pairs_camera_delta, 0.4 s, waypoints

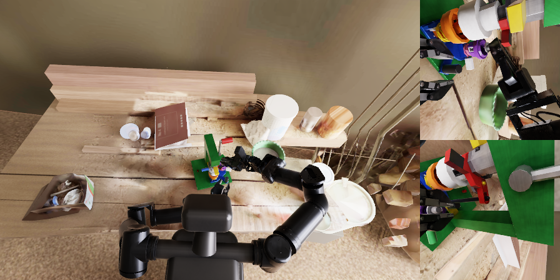R 78 125 1299, -81 -2 59, 40 -76 52, 12. L 80 254 1277, 40 -49 78, 90 37 -22, 37. Camera 1276, 2 -56 -83

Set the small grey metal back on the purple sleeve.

R: position x=+0 y=-2 z=-1 rotation rx=+0.3 ry=+0.1 rz=+0.1 grip=-12 | L: position x=+9 y=-11 z=+19 rotation rx=-0.7 ry=-0.4 rz=-0.9 grip=+1
